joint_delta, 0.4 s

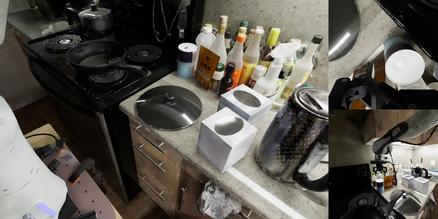R joints 9 32 3 -81 -3 115 59, 702 138 205, 1 -1 -100, 70 71 0, 88. Camera 73 -393 534, 52 52 -68, 71 -71 0

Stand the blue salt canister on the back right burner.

R501541504553499483484500
